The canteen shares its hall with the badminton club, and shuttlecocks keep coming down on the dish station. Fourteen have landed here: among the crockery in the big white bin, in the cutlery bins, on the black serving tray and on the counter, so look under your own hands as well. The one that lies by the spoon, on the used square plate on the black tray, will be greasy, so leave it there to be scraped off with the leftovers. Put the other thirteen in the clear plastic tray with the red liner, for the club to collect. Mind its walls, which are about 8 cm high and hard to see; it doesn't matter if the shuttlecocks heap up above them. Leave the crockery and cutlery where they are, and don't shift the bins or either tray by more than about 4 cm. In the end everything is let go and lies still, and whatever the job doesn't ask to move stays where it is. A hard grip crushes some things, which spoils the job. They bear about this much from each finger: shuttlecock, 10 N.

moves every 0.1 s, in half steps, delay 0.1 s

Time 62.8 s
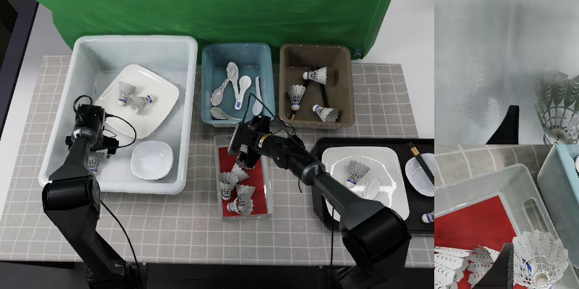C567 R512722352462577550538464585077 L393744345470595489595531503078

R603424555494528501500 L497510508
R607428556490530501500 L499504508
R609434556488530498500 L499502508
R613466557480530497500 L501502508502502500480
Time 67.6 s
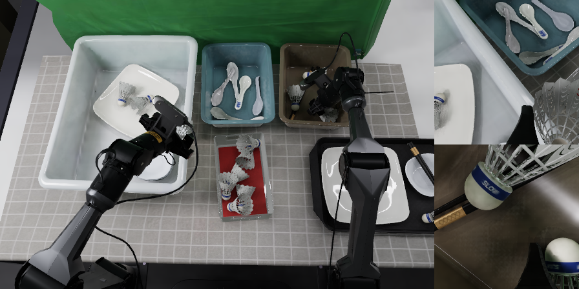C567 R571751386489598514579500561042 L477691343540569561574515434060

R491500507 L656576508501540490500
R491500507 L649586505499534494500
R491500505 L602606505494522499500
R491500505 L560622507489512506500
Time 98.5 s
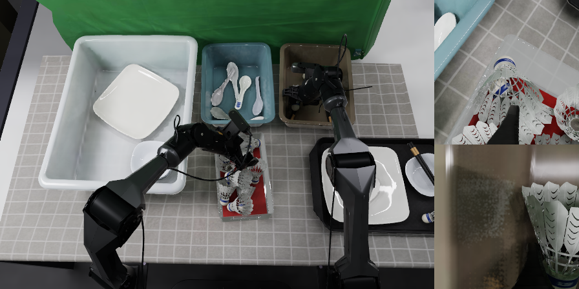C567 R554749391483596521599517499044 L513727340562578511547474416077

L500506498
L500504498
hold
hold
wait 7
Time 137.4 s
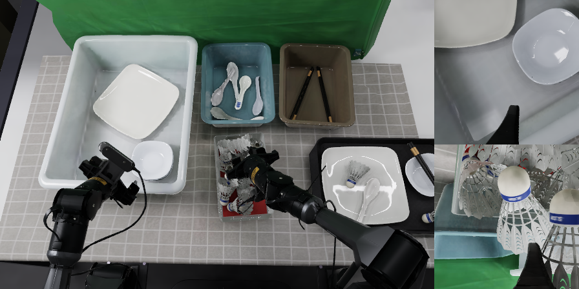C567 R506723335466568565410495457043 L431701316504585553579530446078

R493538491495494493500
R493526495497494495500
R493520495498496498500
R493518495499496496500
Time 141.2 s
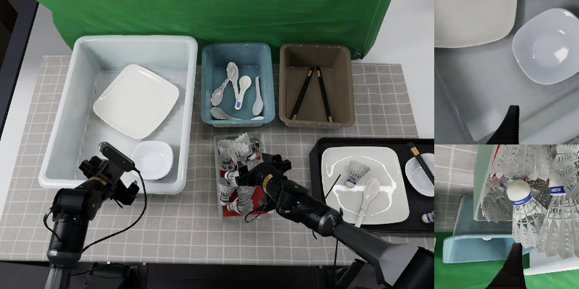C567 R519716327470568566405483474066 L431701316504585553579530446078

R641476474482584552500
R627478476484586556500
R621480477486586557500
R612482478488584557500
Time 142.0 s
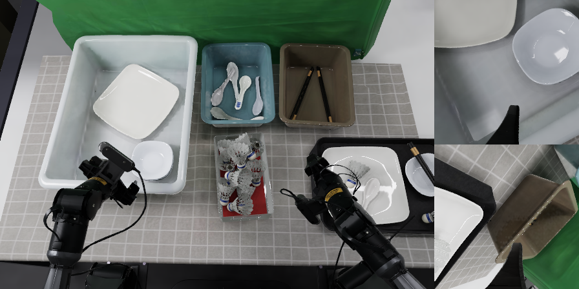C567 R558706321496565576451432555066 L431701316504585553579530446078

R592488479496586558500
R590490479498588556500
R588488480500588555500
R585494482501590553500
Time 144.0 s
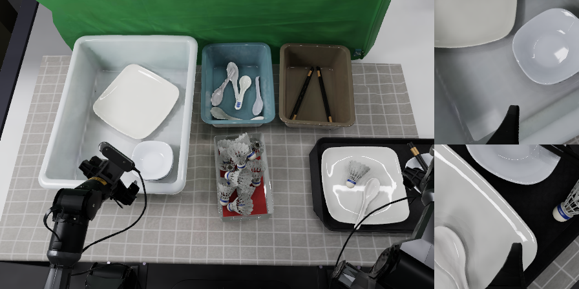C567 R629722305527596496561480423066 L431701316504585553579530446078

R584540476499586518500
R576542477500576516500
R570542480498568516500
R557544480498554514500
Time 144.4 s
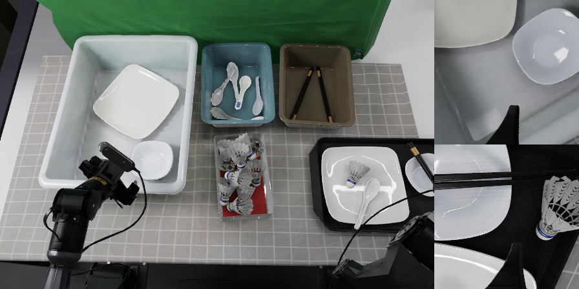C567 R643728302515598487523484404066 L431701316504585553579530446078

R549544483496544514500
R535540485496532512500
R524534489495522509500
R511522492497512508500
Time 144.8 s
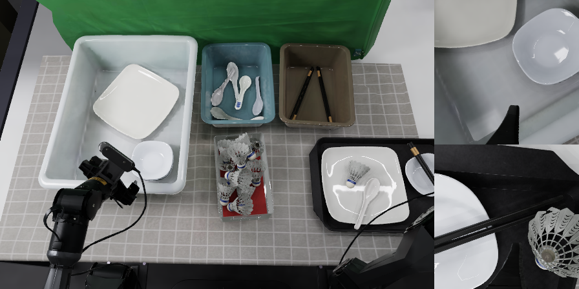C567 R650735300507598483505483402066 L431701316504585553579530446078

R505512495497508504500
R501504496497504504500
R499504496
R499504496
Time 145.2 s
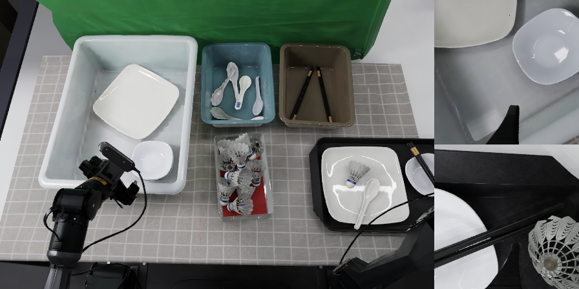C567 R651736299506598483503483402066 L431701316504585553579530446078

R499504496
R499504496
R499504496
R499504496
R499504496
R499504496
hold
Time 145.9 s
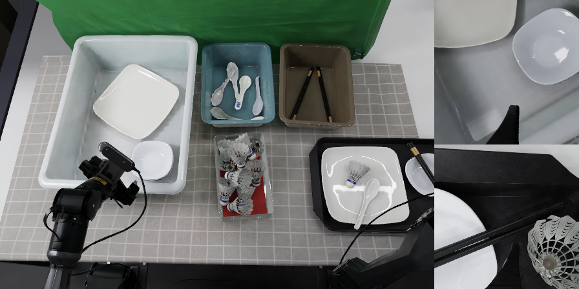C567 R650736299504598482503482402066 L431701316504585553579530446078

hold
hold
hold
R500506498504498501512
R498510498508494501512
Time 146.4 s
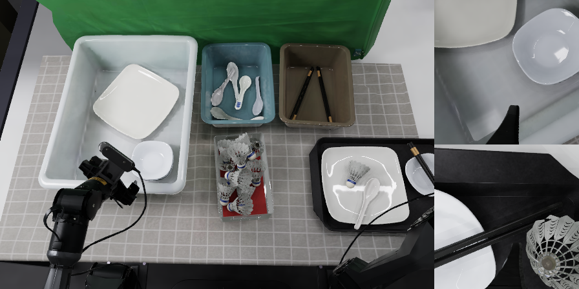C567 R650736299504598482502482402071 L431701316504585553579530446078

R497518495514488502506
R496522497518482501500
R500518500520480499500
R502516502520482499500
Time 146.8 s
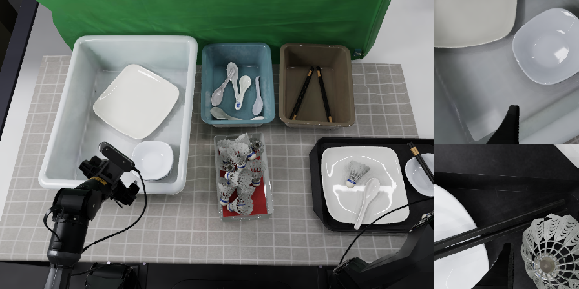C567 R649740297501599488509488401077 L431701316504585553579530446078

R503508505515488496500
R503502505509492495500
R503498505505494495500
R503496505503496496500
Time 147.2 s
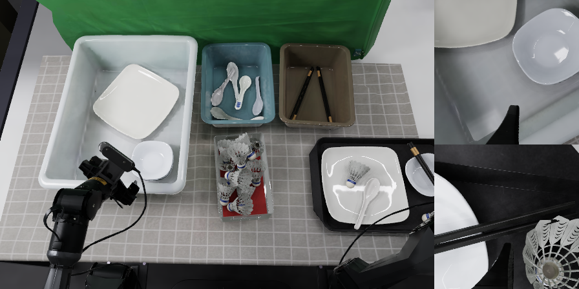C567 R649742297501600493512493401077 L431701316504585553579530446078

R504496503503496496481
R504496503503498496481
R504496503503496496490
R504498503503498494500
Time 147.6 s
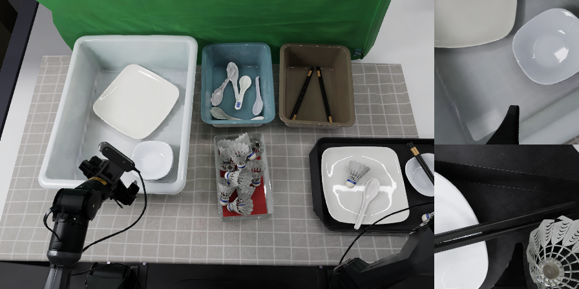C567 R649742297501600493513493401061 L431701316504585553579530446078

R504498503503498496500
R504496503
R504496503
R504496503
R504496503
R504496503
R504496503
R504498503
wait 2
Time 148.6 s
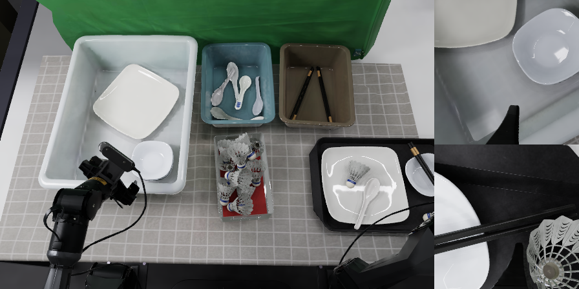C567 R649741297502600494513494401061 L431701316504585553579530446078

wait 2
R498482502503498494500
R496462501506498489500
R487438504510496483500
R480422509513494480500
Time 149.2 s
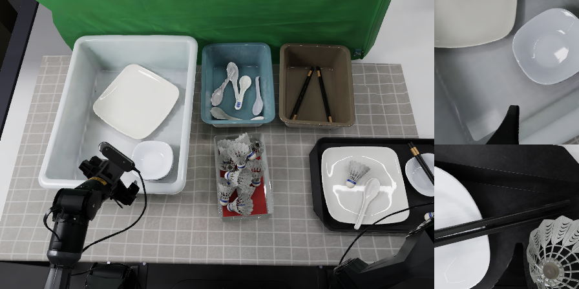C567 R649737297506600497513496401061 L431701316504585553579530446078

R466434513510490483500
R453452516508488489500
R464478513503490494500
R481492507502494498500
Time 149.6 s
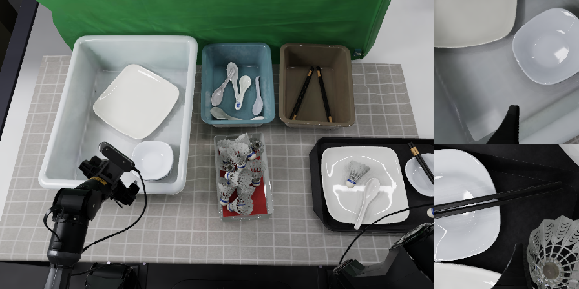C567 R643726299516599504519501402061 L431701316504585553579530446078

R493498505
R497500504
hold
hold
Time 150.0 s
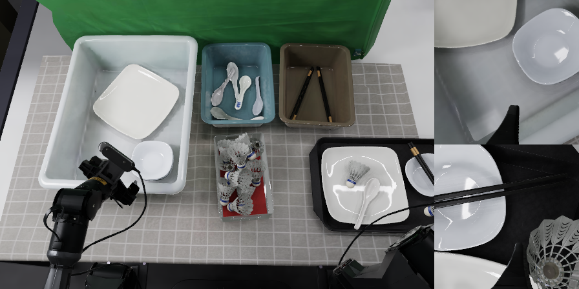C567 R642726299515599504519501402061 L431701316504585553579530446078

R479496507500492498500
R458492512503484496500
R422484519505470491500
R398478524510458487500
R372474530515442482500
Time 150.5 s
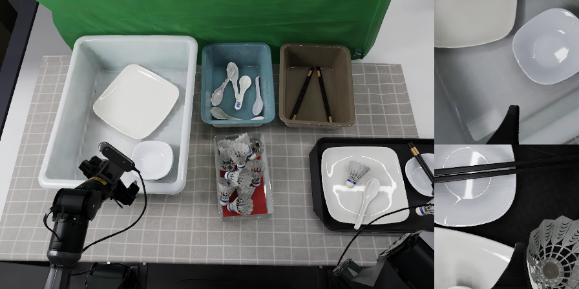C567 R634724300518598508529502404061 L431701316504585553579530446078

R356470532519430479500
R350470535526420475500
R351470535530414474500
R355470536534412475500
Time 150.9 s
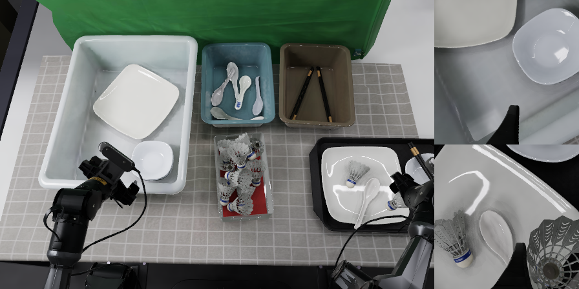C567 R610719305523593528565507425061 L431701316504585553579530446078

R360470534536412475500
R360472530535410479500
R361474526533410481500
R354480519531408484500
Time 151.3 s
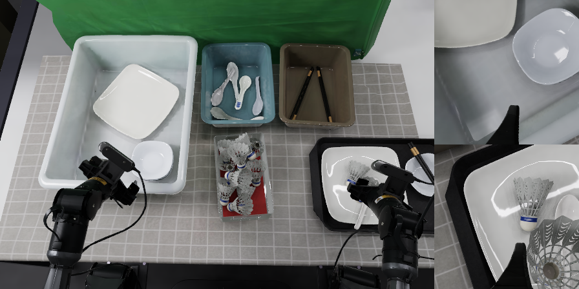C567 R586715310512582556595507469061 L431701316504585553579530446078

R350484515526406486500
R343490508522406487500
R338490505520404487500
R334494502516408488500
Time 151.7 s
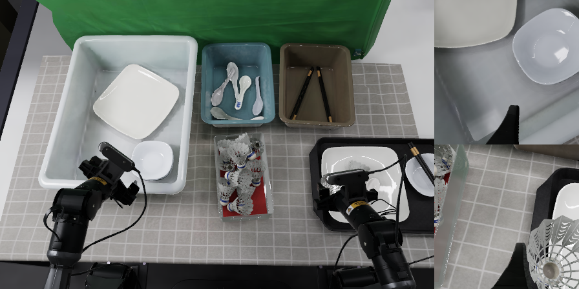C567 R556712312479572566595498532061 L431701316504585553579530446078

R332498502514412488500
R332498502512422490500
R332494502511428492500
R356516504506442489500
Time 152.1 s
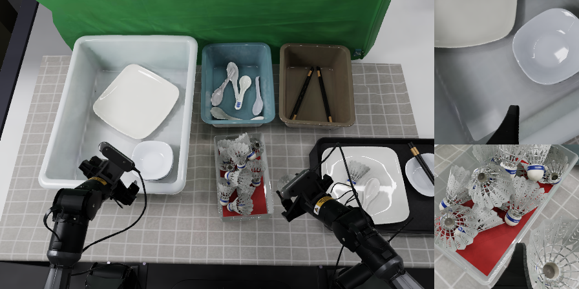C567 R529713311455571554569489572061 L431701316504585553579530446078

R376540502500452486500
R427568504490472482500
R463582503485486480500
R490578503482496481500
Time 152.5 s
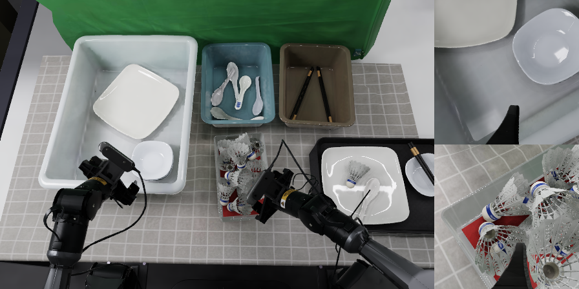C567 R515724311453579540552487585061 L431701316504585553579530446078

R498570502484500484500
R500552502488500488500
R502542502491500491500
R500526502495500493500
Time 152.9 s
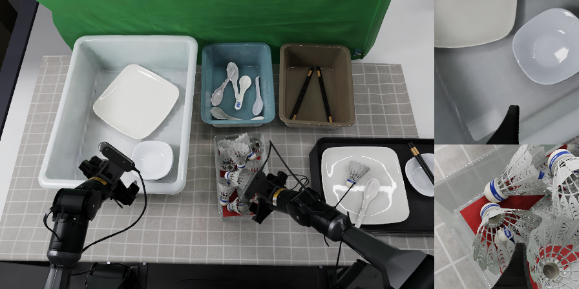C567 R515733311460585534551490586061 L431701316504585553579530446078

R500516502
R500510502
R498508502
R498508502500500498512
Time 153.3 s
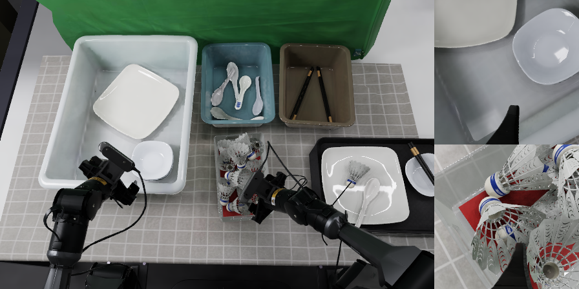C567 R516734311461586533551491586061 L431701316504585553579530446078

R498508502498500498512
R500508502498500498507
R500508502
R498506502
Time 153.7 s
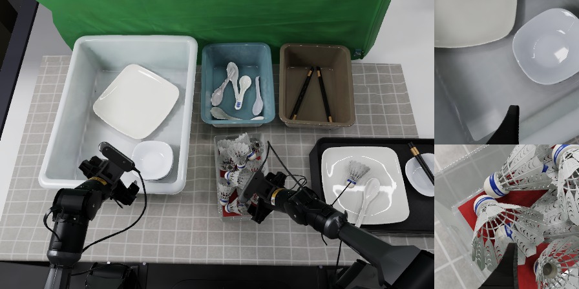C567 R516734311461586533551491585072 L431701316504585553579530446078

R498506502
R500506502
R498506502
R498506502
R498506502
R498506502
R498504502
R498506502
R498506502
R498506502
R498504502
R498504502
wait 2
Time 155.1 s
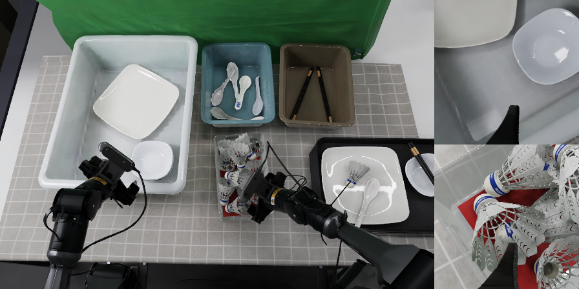C567 R516735311461586533551491585072 L431701316504585553579530446078

R500480500506498503500
R504458499509500507500
R525430483507500505500
R547416468502502500500
R567418457495504491500
R575424454492506485500
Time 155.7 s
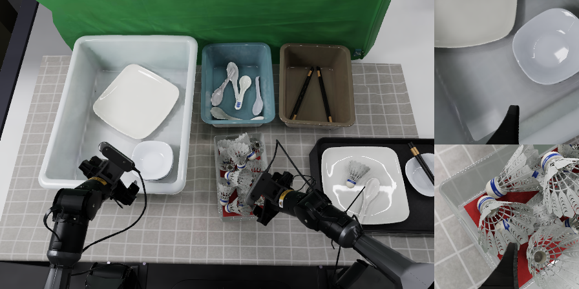C567 R521722307459584535552489585072 L431701316504585553579530446078

R575434454490508482500
R575442456492508483500
R566450461496508487500
R557456466499508492500
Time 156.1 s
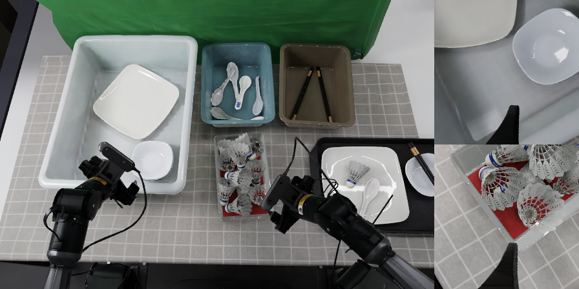C567 R531712300467588534553488584072 L431701316504585553579530446078

R544466474501508496500
R535474481502506498500
R524484489
R515490494
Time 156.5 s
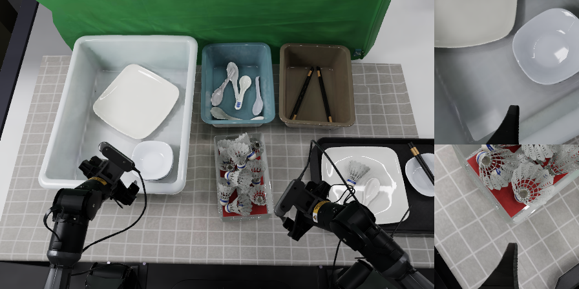C567 R537707297469588535555487582072 L431701316504585553579530446078

R508494497
R506494499
R506496499
R506496499
R506496499
R506496499
R506496499
R506496499
R506496499
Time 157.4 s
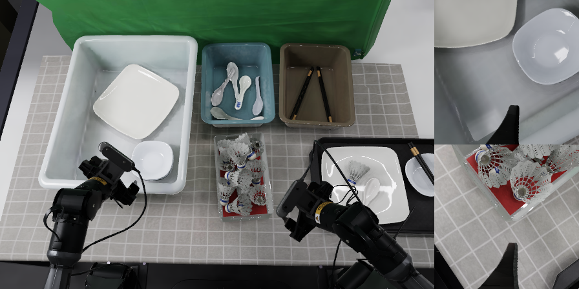C567 R537707297469588535556487582072 L431701316504585553579530446078

R504498499
hold
hold
hold
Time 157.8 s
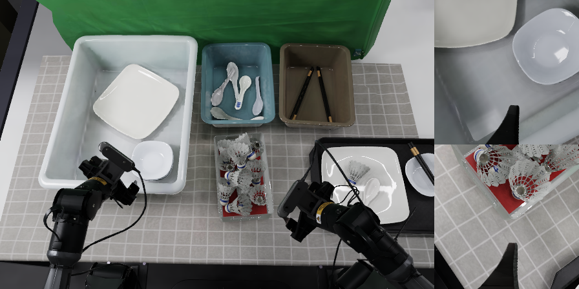C567 R538707297469588536556486582072 L431701316504585553579530446078

hold
hold
hold
hold
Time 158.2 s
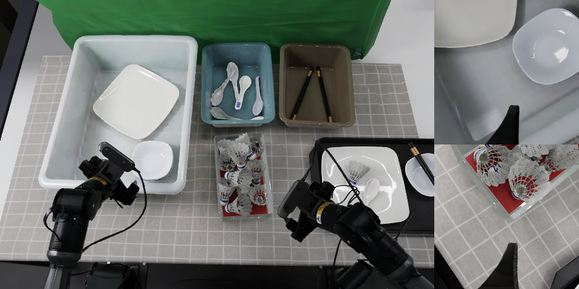C567 R538706297469588536556486582072 L431701316504585553579530446078

hold
hold
hold
hold
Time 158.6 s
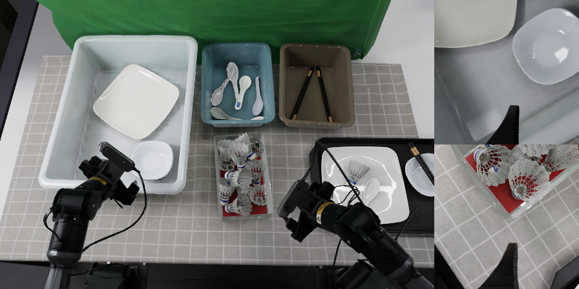C567 R538706297469588536556486582072 L431701316504585553579530446078

hold
hold
hold
hold
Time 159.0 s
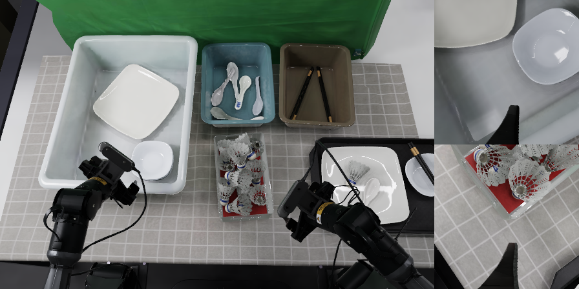C567 R538706297469588536556486582072 L431701316504585553579530446078

done
